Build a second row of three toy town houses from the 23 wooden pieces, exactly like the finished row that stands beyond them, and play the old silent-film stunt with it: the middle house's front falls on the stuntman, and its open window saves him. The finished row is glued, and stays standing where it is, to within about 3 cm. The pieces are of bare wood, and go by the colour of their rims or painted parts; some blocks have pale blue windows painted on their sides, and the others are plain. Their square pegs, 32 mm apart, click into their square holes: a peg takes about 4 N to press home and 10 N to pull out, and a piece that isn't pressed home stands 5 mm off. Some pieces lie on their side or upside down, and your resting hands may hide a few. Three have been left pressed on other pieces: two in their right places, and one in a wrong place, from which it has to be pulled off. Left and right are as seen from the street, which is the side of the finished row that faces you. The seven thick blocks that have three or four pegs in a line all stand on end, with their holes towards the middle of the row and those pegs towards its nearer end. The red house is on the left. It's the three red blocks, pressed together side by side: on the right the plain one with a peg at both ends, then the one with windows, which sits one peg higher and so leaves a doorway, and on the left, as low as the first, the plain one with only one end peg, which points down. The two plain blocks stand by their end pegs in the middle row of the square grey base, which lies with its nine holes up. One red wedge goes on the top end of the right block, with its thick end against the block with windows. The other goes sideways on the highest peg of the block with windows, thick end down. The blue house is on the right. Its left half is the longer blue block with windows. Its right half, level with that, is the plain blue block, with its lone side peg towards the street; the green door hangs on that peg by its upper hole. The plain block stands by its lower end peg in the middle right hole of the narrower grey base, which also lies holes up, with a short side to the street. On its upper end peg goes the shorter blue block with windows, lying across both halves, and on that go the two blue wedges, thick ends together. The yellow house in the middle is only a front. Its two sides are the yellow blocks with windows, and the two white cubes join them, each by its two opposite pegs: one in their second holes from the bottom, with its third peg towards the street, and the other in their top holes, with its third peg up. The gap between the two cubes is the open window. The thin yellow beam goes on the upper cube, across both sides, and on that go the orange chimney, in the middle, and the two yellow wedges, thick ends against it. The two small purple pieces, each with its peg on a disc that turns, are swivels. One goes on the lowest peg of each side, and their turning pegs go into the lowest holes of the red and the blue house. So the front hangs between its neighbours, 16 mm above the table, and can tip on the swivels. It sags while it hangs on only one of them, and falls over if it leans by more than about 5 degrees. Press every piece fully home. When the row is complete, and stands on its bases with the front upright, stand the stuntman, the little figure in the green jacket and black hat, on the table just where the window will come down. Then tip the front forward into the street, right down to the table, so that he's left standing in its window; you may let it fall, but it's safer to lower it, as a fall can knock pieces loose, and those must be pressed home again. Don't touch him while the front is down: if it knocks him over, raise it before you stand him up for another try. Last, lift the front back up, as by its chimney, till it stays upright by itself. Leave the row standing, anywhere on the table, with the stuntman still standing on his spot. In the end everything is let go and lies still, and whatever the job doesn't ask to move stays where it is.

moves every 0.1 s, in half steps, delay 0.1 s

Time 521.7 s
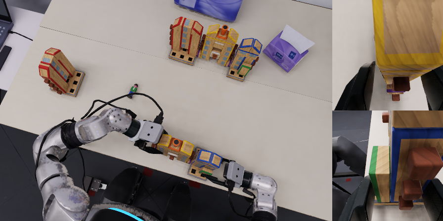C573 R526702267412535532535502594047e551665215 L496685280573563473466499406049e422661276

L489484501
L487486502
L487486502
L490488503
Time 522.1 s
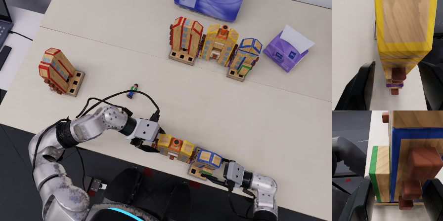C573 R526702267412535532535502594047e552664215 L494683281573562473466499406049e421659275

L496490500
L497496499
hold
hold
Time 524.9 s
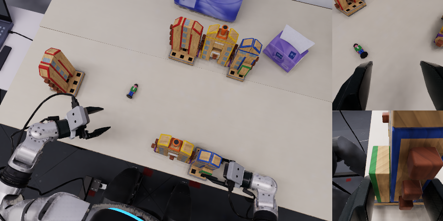C573 R526702267412535532535502594047e552664215 L452682300578548539541506409055e400659239

L436506529504470498500
L428508531504466498500
L437510526504470498500
L434510525504468498500
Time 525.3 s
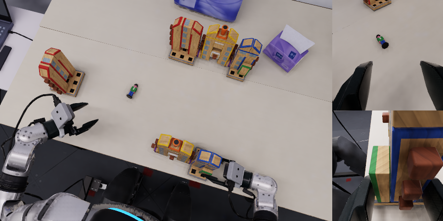C573 R526702267412535532535502594047e552664215 L441682305572544554558506419055e401661235

L427510529503466496500
L435510523501470497500
L434510524499470498500
L426508527501466497500
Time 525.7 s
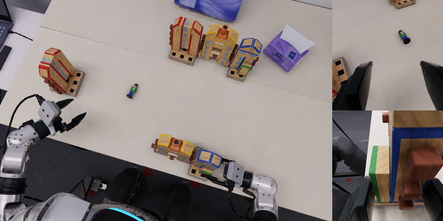C573 R526702267412535532535502594047e552664215 L431683310562541567572505430055e402663233

L435508523501470497500
L434510524501468497500
L428510526503464496500
L439510521501470497500
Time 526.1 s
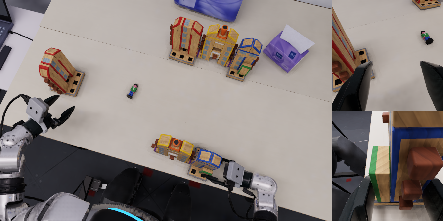C573 R526702267412535532535502594047e552664215 L420684315550538578583504445055e403665233

L444512518501472497500
L449512518499474498500
L449512518499474498500
L455512513497480499500
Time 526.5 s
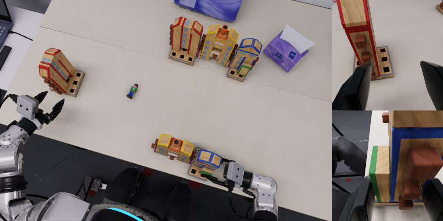C573 R526702267412535532535502594047e552664215 L411684319537535586591502460055e404667234

L466514512497484499500
L474516511498486501500
L481514511498488501500
L486516507498490501500
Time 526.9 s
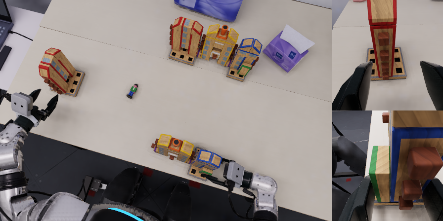C573 R526702267412535532535502594047e552664215 L406685322530533589595500469055e405668236

L487516509498490501500
L487516509496492502500
L488516508497492504500
L490514503497496504500
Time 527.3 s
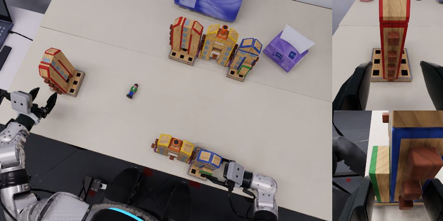C573 R526702267412535532535502594047e552664215 L404686324525533591597499474055e406670237

L496510500
L496508497
L501506497
L501506497
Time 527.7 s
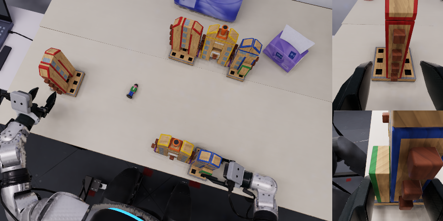C573 R526702267412535532535502594047e552664215 L403687325523533592597499475055e406670238

L499506498
L501504497
hold
hold
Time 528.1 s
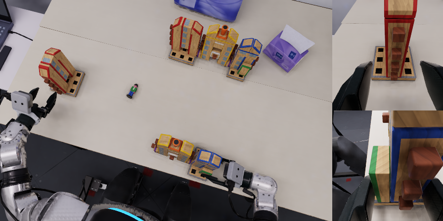C573 R526702267412535532535502594047e552664215 L403688325523533591597500475055e406670238

hold
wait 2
L503516516
L508532530
L510548544498498501500
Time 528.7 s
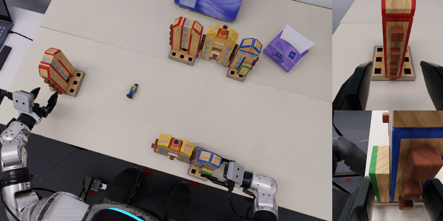C573 R526702267412535532535502594047e552664215 L404689326524534591597500475055e407671239

L512554548497500504500
L511554546
L509548540
L506536530
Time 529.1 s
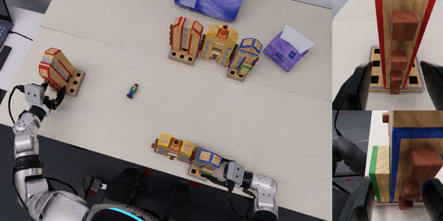C573 R526702267412535532535502594047e552664215 L406697334523534591597500475055e410673248

L505528524
L503516514498500501460
R500500500499500503490 L504506507498500501460
R500500500500500504490 L504498505501502502460
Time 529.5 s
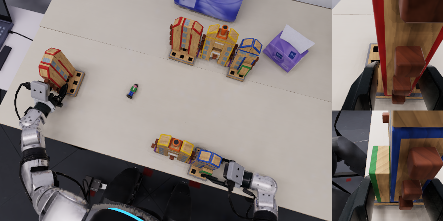C573 R526702267412535532535502594047e552664216 L407702337523536591597500475036e413674253

L504496505501502502469
R500498500503498505490 L503496505501502502469
L503496505501500502469
Re500496509 L502490504
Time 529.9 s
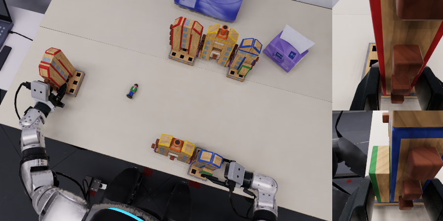C573 R526701267411533531534502594047e552664216 L407702338523536590597501475032e412674253

Re504492507 L504482503
L504468503
L501458502
L515446499505512496490
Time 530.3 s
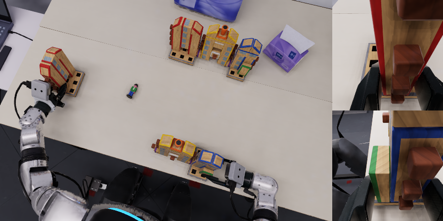C573 R526701267411533531534502594047e552664217 L407701337522539589597502475031e412673252

L531436500507522496490
L555442495507534496490
L571454490506540495490
L582464485505544496490
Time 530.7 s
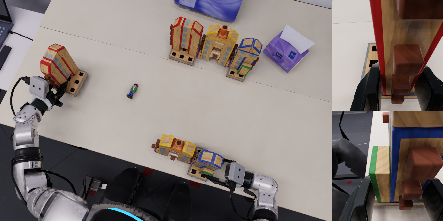C573 R526701267411532532534502594047e552664217 L413695336534539586593502463031e409670251

L585468483505546496490
L586468480505546496490
L586470480505546496490
L588466475506546495490
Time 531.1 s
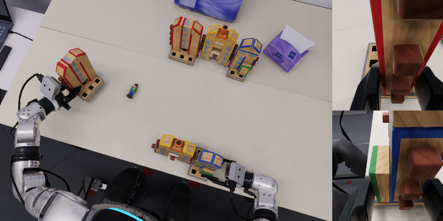C573 R526701267411532531534502594047e552664217 L426692332555540573580500440031e408669252

L586468471506546495490
L582474462505546493490
L577476458505546493490
L568482447505546493490
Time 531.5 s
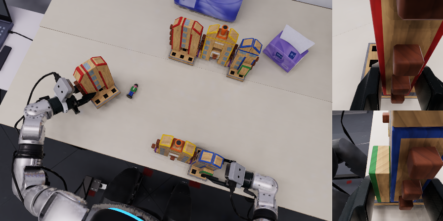C573 R526701267411532531534502594047e552664217 L440691326573540555561498421031e408668253

L562484441506546495490
L552490434505546496490
L545496429504546494490
Re504492507 L535502425504544494490
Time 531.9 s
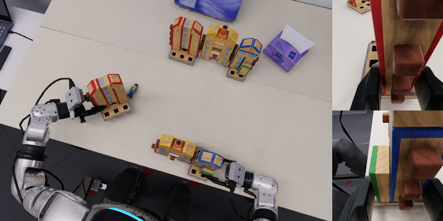C573 R526701267411532531534502594047e552664217 L450691314586540533537497407031e408668252

Re504490507 L528504422504544494490
L523508420503544496490
L519508420503544496490
L517510421502544495490
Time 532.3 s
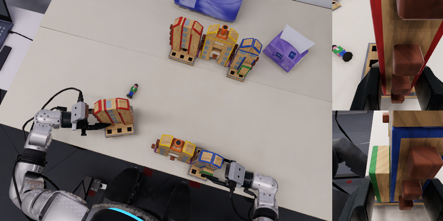C573 R526701267411533531534502594047e552663218 L454694300592539509511496401031e407668250

L517510425502542495490e493490495
L513506449502530495490e489484501
L512502456501524493490
L513500463500520491490
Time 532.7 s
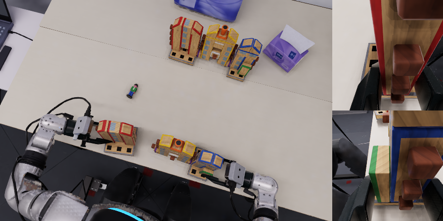C573 R526701267411532532534502594047e552663218 L456697288591540487487496401031e406667249

L511502463498520492490
L511500468499518494490
L514500478499516494490e495486513
L516498488502512495490e495482518
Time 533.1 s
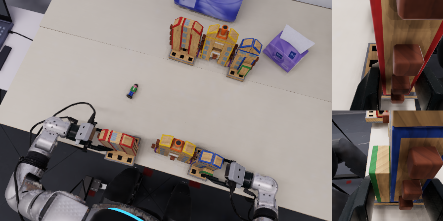C573 R526701267411532532534502594047e552663218 L458698282589539475475496403031e406667249

L521494492500508491490
L522494496498504492490
L519494497499506494490
L521494497499506494490
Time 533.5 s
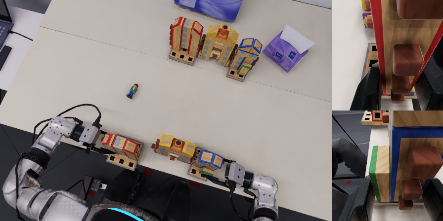C573 R526701267411532532534502594047e552663218 L460699279587538470469496405031e406665252

L514494497500504496490e500488513
L508494498e496486511
L507490501501500493490
L509486505501498488490
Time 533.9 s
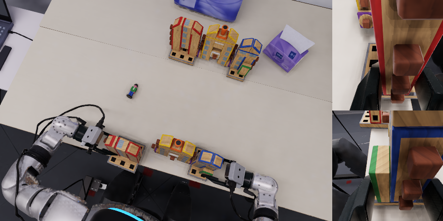C573 R526701267411532531534502594047e552663218 L461700278585540466466495406031e406664253

L507488505500498491490
L506488508501496493490
L504492505
L502494504
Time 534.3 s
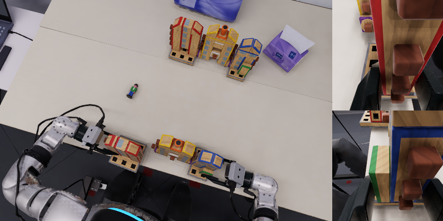C573 R526701267411532531534502594047e552663218 L462699279587537467466496406031e406664253

L501496502
hold
hold
hold
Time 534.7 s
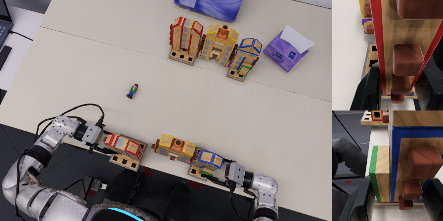C573 R526701267411532531534502594047e552663218 L462699279587537468467497406031e406664254

L512500514
L519502526499498503490
L521506530498496505490
L513510522497496508490
L508510516499498507490
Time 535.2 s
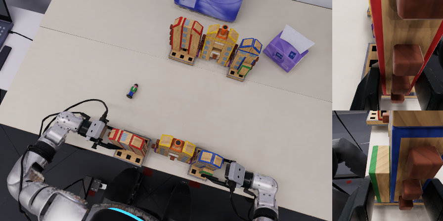C573 R526701267411532531534502594047e552663218 L465698283588536469468497405031e408665256

L507508514
L507508514e504490518
L507508514e505488520
L509504513499498503490
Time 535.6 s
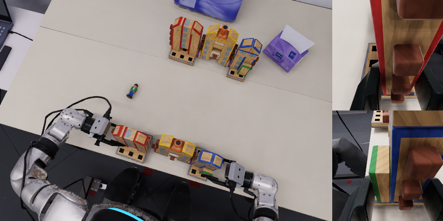C573 R526701267411532531534502594047e552663218 L467699286587538470468496405031e409665259

L509502513
L507502514
L503502512
L501502506
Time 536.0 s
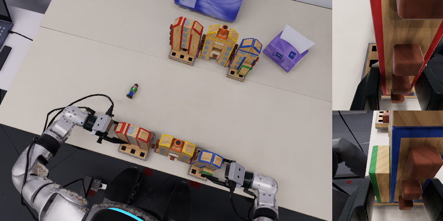C573 R526701267411532531534502594047e552663218 L469699288587538470469496405031e410665261

hold
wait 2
L503500501
L504502500
L506502499
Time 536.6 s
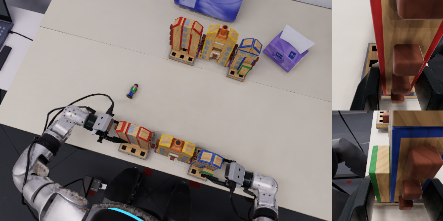C573 R526701267411532531534502594047e552663218 L469699288587538471470496405031e410665261

L508500498
L507500496
L507500496
L507500496
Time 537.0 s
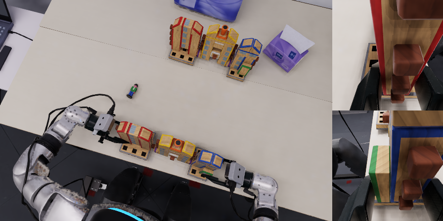C573 R526701267411532531534502594047e552663218 L470699288588538471470495405031e411665261

R498500501 L509500496
L509498496
R496498500 L511498495
R494498501 L509498496
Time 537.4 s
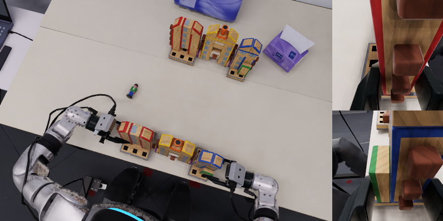C573 R527701266411533531534502594047e552662218 L470699288587539471471495404031e410665261

R494500501 L506498495e498492505
R494500501 L506498495e498492505
R494500501 L507496496
R494500501 L507494496
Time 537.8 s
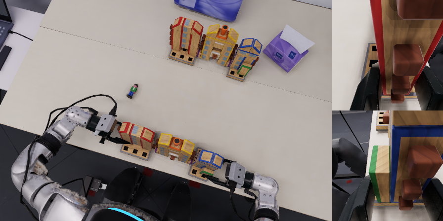C573 R527701266411533532534502594047e552662218 L470700288587541471471495405031e410664262

R496500500 L506494499
R496500500 L506494499
R496500500 L505494497
L502496499
R498500501 L496498502500500500490
L493500504
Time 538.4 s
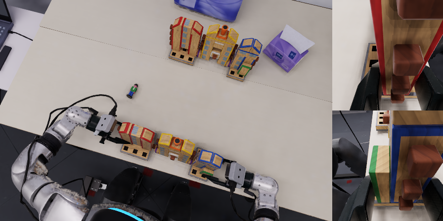C573 R527702266411533532534502594047e552662218 L470700288587540471470495405031e410664262

L491498504
L490494507502500499490
L494494505
L496496506
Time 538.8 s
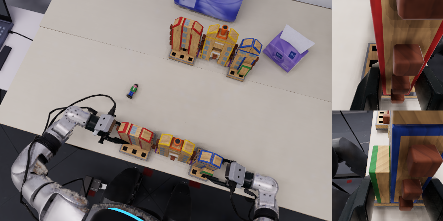C573 R527702266411533531534502594047e552662218 L470700287587539470470495405031e410664262

L500498504
L502498504
L504498503
L505498502
L504500500
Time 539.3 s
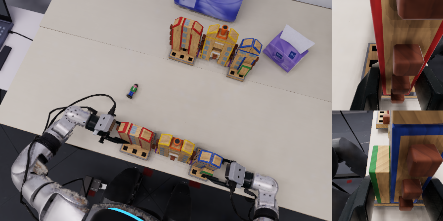C573 R527702266411533531534502594047e552662218 L470699288587539470470496405031e410664262

L504500500
R496500502 L505498497
R496498502 L507498496502502499490
L507498496
